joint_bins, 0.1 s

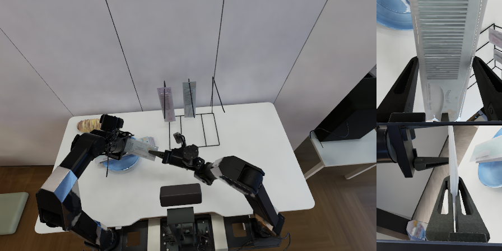R joints 51 123 -53 -69 16 63, 282 116 173, 36 93 0, 44 -17 -88, 5. L joints -21 98 -91 55 2 -88, 320 223 181, 46 -13 -88, 81 -34 47, 60. Camera -91 -18 903, 56 -3 -83, -7 -100 -2

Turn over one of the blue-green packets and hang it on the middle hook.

128 127 129 127 128 128 76 128 128 128 128 128 128 50
